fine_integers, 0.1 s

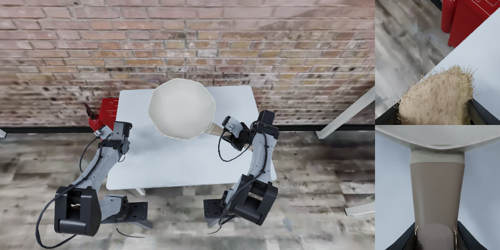R 272 -229 175, 45 55 -70, 83 -54 12, 31. L 278 282 100, 43 46 -78, 75 -67 1, 49. Camera -127 -39 950, 51 -3 -86, -4 -100 1
27186,-22928,17486,-23109,-13307,-10514,3097,27837,28157,9997,-24948,-11237,-8969,4930

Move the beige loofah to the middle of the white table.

27178,-15706,26271,-21190,-12483,-13097,1524,26189,28214,11042,-27488,-6432,-9460,3467
